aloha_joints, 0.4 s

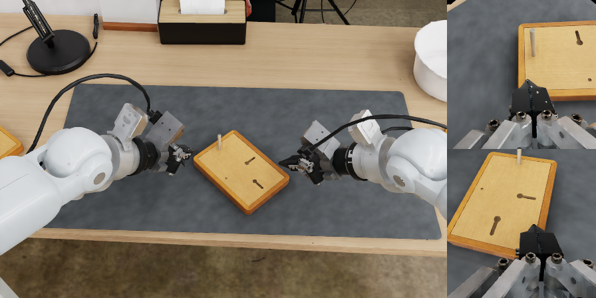R joints 22 44 -70 81 74 -19 -23, 643 -85 61, 41 64 -64, 84 -55 -1, 0. L joints -16 -43 62 -84 -78 27 7, 670 92 58, 55 -53 -65, -69 -72 0, 0. Camera 78 17 841, 61 2 -79, 3 -100 0
[-0.284, -0.742, 1.085, -1.459, -1.363, 0.478, 0.118, 0.00, 0.392, 0.770, -1.219, 1.420, 1.295, -0.336, -0.395, 0.00]

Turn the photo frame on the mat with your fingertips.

[-0.301, -0.688, 1.127, -1.564, -1.432, 0.456, 0.012, 0.00, 0.400, 0.813, -1.230, 1.312, 1.263, -0.304, -0.487, 0.00]
